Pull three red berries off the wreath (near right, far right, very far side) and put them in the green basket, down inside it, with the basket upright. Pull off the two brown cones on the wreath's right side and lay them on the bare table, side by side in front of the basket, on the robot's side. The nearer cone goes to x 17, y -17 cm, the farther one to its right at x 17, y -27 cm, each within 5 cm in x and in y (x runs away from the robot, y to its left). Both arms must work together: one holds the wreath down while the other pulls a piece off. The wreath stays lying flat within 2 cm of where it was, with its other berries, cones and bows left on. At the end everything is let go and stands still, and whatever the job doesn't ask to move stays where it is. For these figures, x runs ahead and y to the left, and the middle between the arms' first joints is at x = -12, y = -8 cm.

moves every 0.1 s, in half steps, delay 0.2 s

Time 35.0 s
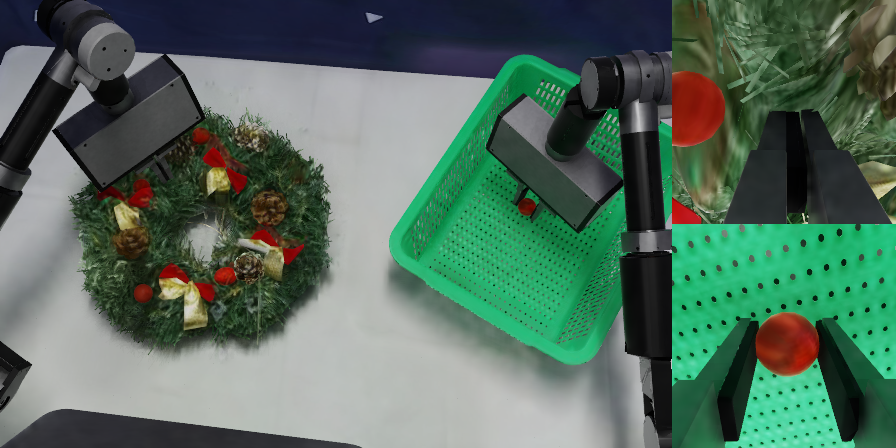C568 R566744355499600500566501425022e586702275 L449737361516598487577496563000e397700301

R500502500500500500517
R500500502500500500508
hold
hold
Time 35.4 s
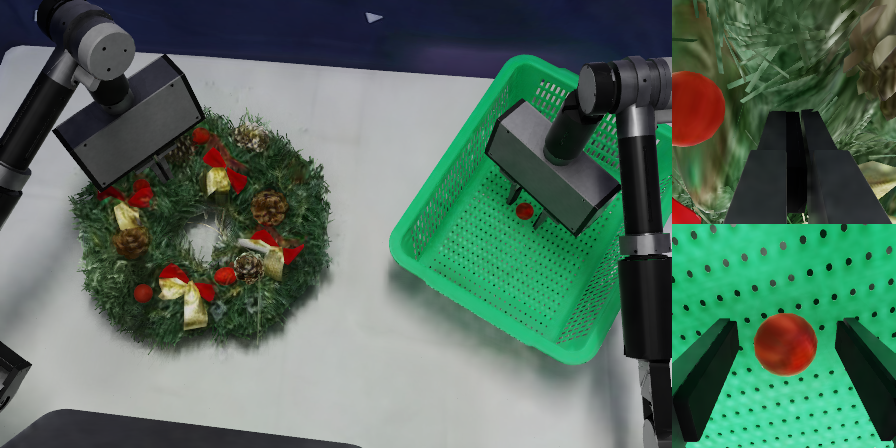C568 R566746355499600500566500425039e586702274 L449737361516598487577496563000e397700301

hold
R500480500
R500460500
R483448494504498502508
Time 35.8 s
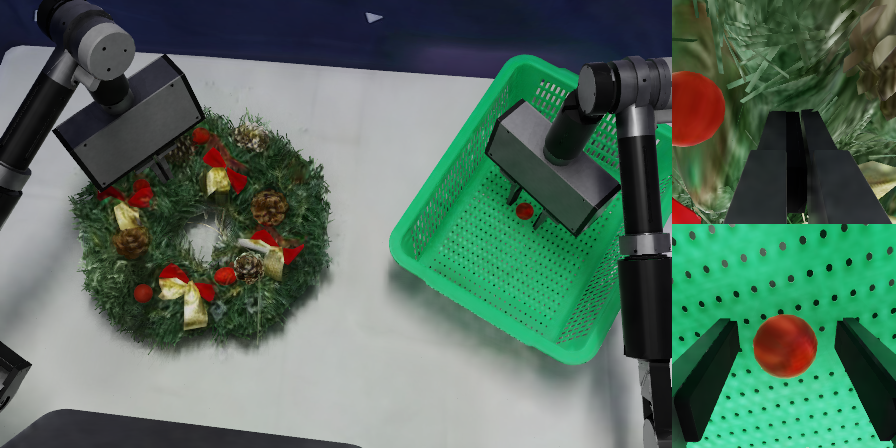C568 R566744355500600499566500425039e585702275 L449737361516598487577496563000e397700301

R464444484507498505508
R442444473507498509500
R427446465509498509500
R421444461509498511500
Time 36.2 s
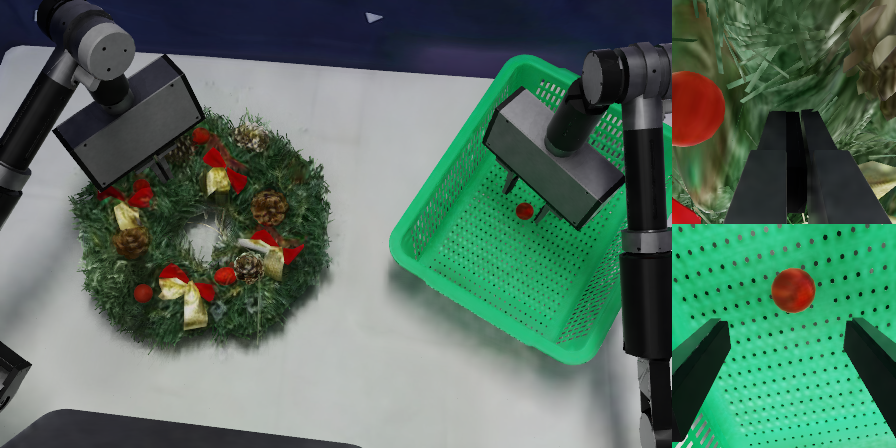C568 R560732352497600504567505426046e583702275 L449737361516598487577496563000e397700301

R421444461509498511500
R421444461511498511500
R419444462511498511500
R421444461509498511500
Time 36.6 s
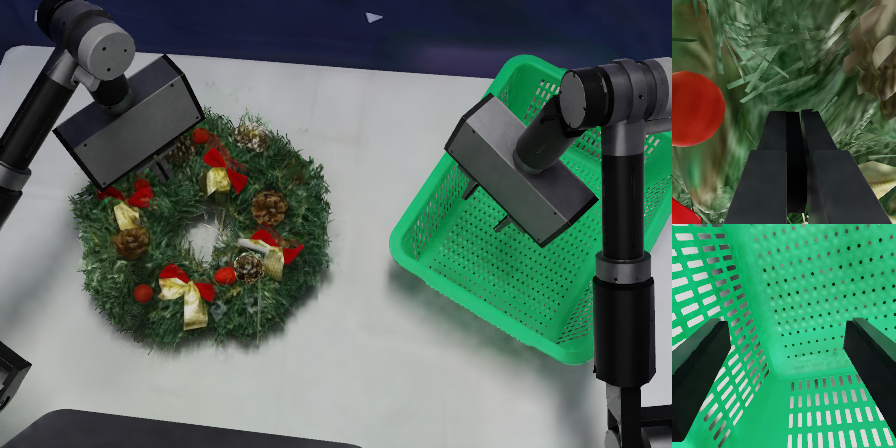C568 R543720344489599511567516428046e574703271 L449737361516598487577496563000e397700301

R423444461509498511500
R438456469507498509500e484498498
R453468478505498507500e498498504
R481484490
